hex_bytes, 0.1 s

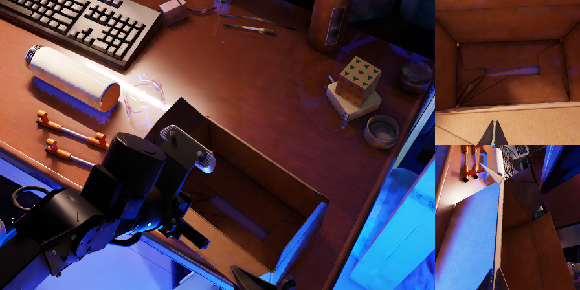R 16 734 232, -50 16 85, 31 -89 34, 3. L -58 679 322, 41 78 47, 76 0 -65, 0. Camera 874, -1 86 52, 100 2 0

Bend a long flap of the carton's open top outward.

8027F48027E18027C1FFF81F81B84D800800800FFF
